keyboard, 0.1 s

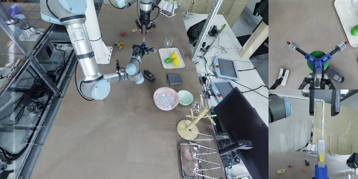R 78 739 977, 34 2 94, 94 -3 -34, 20. L 75 615 972, 0 100 -1, 96 0 -29, 30. Camera 1009, 0 82 58, 100 0 0

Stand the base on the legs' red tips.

R> x20
